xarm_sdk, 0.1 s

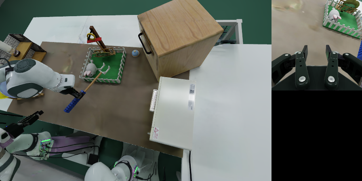R 239 174 223, 79 -3 -61, 20 -93 30, 44. L 400 -39 191, -5 2 -100, -42 -91 0, 21. Camera 295 -561 810, 29 24 -93, 21 -96 -18
right.set_servo_cartesian([238.7, 173.6, 223.0, 153.6, -46.7, 31.9])
right.set_gripper_position(430)
left.set_servo_cartesian([400.0, -38.8, 191.1, 180.0, 3.0, -24.9])
left.set_gripper_position(208)

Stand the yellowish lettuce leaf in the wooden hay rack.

right.set_servo_cartesian([238.7, 173.7, 223.2, 153.6, -46.7, 31.9])
right.set_gripper_position(426)
left.set_servo_cartesian([363.5, -28.2, 165.1, 179.9, 1.0, -40.0])
left.set_gripper_position(0)
